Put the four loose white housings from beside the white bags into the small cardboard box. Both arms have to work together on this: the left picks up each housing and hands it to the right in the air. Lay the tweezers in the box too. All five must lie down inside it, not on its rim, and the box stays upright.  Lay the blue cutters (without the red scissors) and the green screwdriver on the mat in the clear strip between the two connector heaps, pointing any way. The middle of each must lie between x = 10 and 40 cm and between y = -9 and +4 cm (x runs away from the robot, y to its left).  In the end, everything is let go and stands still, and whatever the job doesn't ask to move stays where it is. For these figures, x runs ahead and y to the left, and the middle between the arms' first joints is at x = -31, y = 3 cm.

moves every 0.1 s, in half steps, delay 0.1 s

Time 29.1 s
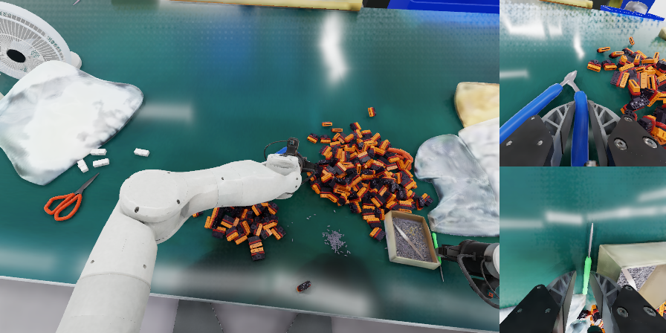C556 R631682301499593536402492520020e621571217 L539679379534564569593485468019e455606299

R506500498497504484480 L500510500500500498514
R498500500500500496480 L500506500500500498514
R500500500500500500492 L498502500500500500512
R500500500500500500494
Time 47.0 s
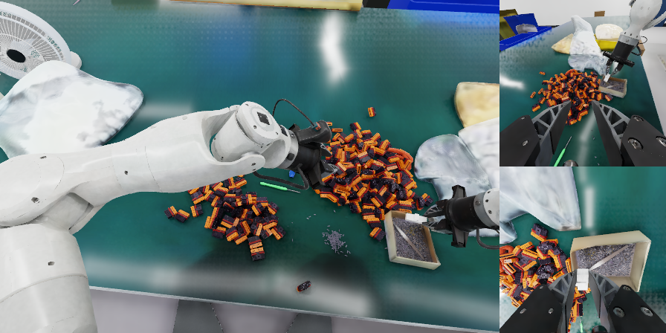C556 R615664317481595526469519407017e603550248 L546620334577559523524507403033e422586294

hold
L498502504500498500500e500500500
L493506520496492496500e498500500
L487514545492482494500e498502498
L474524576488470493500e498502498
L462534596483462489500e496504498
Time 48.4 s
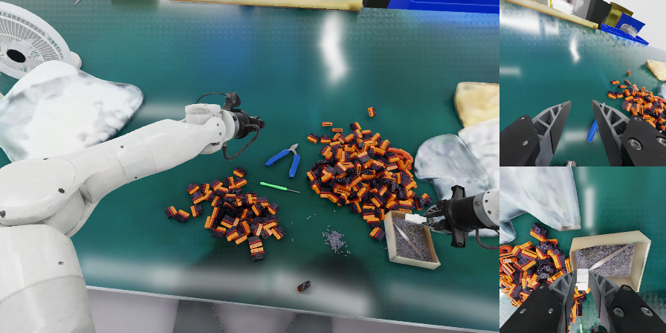C556 R615665317481595526469519407017e603550248 L490651396534562571593468484033e420588293

L219590559482402503500e492506494
L215576525484404505500e492506494
L221564492486406507500e492506494
L239550463488408507500e492506496
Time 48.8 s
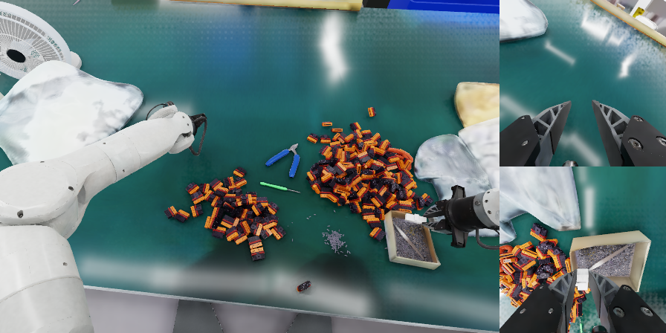C556 R615665317481595526469519407017e603550248 L434667402482571568581471552033e418590292

L266536442490414505500e492506496
L293524428492422504500e492504494
L327512424492432504500e494504496
L363506426494442504500e494504496
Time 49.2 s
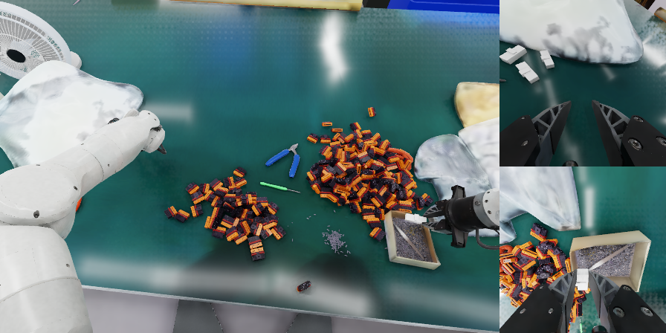C556 R615665317481595526469519407017e603550248 L393673388449575542540478589033e417591291

L394500438498452502500e496504496
L427500452498466502500e496502498
L454498471498480502500e498502498
L479498487500490502500e500502500
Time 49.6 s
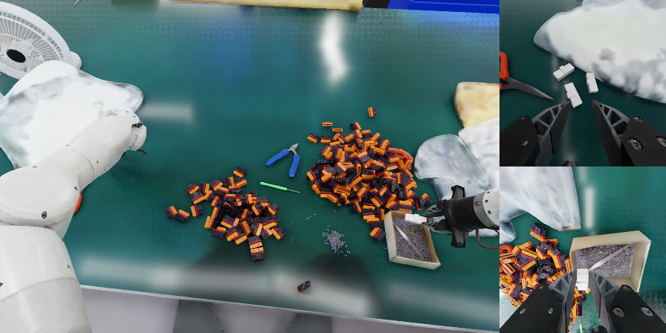C556 R615665317481595526469519407017e603550248 L378674378440575527517479596033e417591291

L490498495
L494500496
L496500496
L496500498
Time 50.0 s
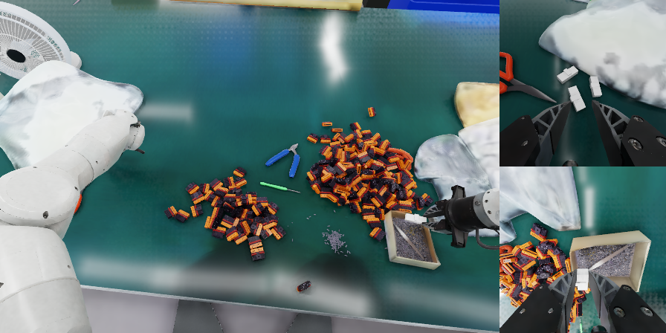C556 R615665317481595526469519407017e603550249 L377674378439575526515479597033e417591291

L496498498
L496498498
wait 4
R500510502 L498506500
R500520502 L496512500
R502526500498502500490 L494516502
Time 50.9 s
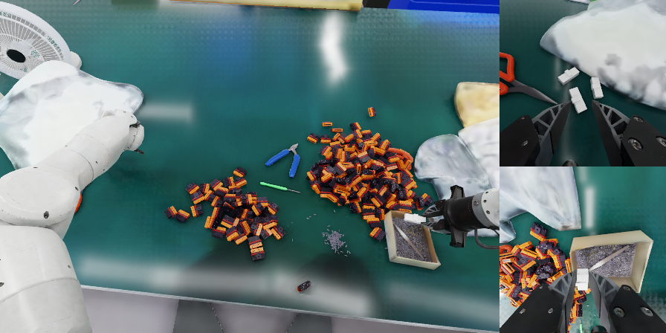C556 R614666317482595526469519407017e603551249 L376674377438574525514479597033e417592291

R502528498 L496518504
R502528500 L498518504e500532498
R502528498500504500490 L498518502e500534496
R504528498 L500522498
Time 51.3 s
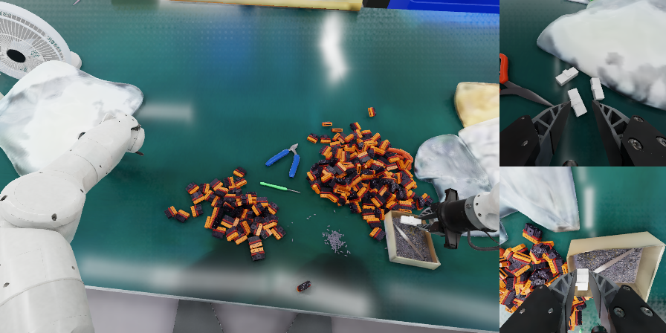C556 R615671318482595526468519407017e604553252 L375677378438574526515479597033e417596291

R502530496 L496518500
R502524498 L498514504
R502518496 L500510502
R502508498500500500514 L502506502498500498467e502518498
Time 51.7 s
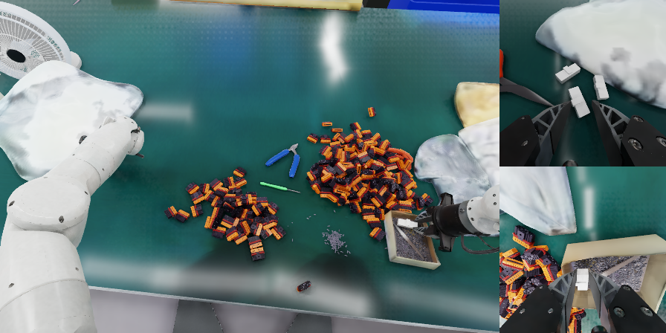C556 R614676317482595526468519407017e605556253 L374680378438574525514479597033e418599291

R502504500500500500510 L502504502498500498467e500516498
R502500500500502500507 L506508500500498496481
L504506500500500498481
L504506500500502500481
